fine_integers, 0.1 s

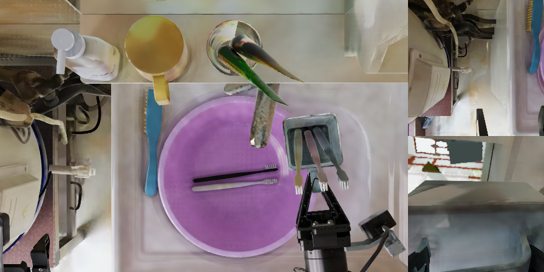R 367 -142 338, 99 10 -11, -10 -12 -99, 71. L 278 294 315, 48 -1 -88, 0 -100 1, 98. Camera 439 0 1137, -1 2 -100, -1 -100 -2
36658,-14215,33755,-14173,11501,-11651,7089,27826,29435,31518,30340,-31,7730,9804

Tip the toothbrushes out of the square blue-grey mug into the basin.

32042,-14328,30324,-16809,11013,-14069,6028,27837,29436,31542,30335,-26,7747,9814
